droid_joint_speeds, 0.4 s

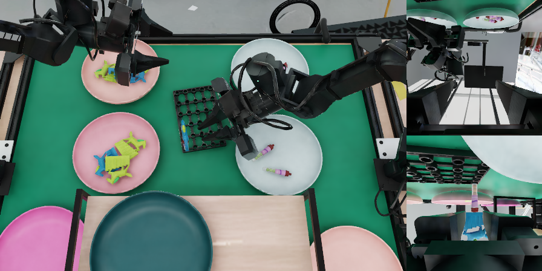R joints -24 109 43 35 -38 -20, 78 -22 65, -29 87 -40, -95 -32 0, 24. L joints 47 101 49 37 50 11, 228 61 170, -8 -98 -18, 100 -8 -1, 67. Camera -220 -14 749, 39 -1 -92, -1 -100 0

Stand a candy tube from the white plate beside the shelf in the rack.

[0.00, -0.01, -0.01, 0.01, -0.01, 0.01, 0.70, 0.00, 0.00, 0.00, 0.00, 0.00, 0.00, 0.14]
